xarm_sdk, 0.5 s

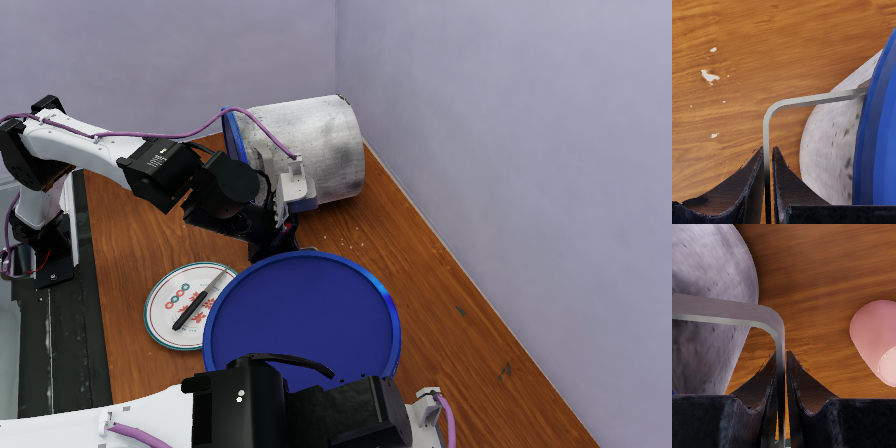R 373 -387 192, 42 -4 -91, -21 -98 -5, 3. L 443 -79 199, 78 -22 -58, -24 -97 5, 3. Camera 319 -508 786, 26 60 -75, 92 -40 0
right.set_servo_cartesian([372.7, -387.3, 192.4, -176.8, -24.6, -13.7])
right.set_gripper_position(29)
left.set_servo_cartesian([443.4, -79.2, 198.9, 175.4, -54.4, -10.3])
left.set_gripper_position(34)

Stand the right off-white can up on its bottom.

right.set_servo_cartesian([376.5, -387.0, 195.3, -176.5, -25.9, -13.8])
right.set_gripper_position(0)
left.set_servo_cartesian([448.8, -75.8, 201.9, 175.9, -55.8, -9.4])
left.set_gripper_position(0)
